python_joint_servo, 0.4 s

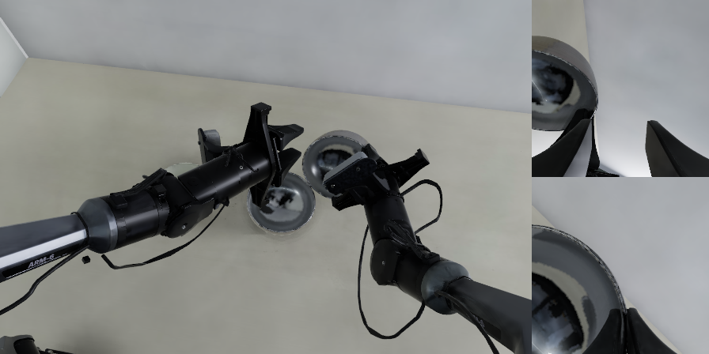R joints 33 98 -38 32 -43 -61, 415 -143 193, 96 14 -25, 27 -69 67, 4. L joints -40 93 -53 0 -18 -108, 369 -11 259, 74 -60 -30, 40 5 91, 36. Camera 31 -23 728, 50 8 -86, 15 -99 0
right.servo_j([0.568, 1.712, -0.665, 0.565, -0.757, -1.065])
right.gripper.move(0.004)
left.servo_j([-0.690, 1.625, -0.927, -0.001, -0.321, -1.890])
left.gripper.move(0.036)

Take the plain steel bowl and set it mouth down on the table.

right.servo_j([0.705, 1.676, -0.611, 0.567, -1.003, -1.060])
right.gripper.move(0.000)
left.servo_j([-0.722, 1.621, -0.923, -0.039, -0.379, -1.922])
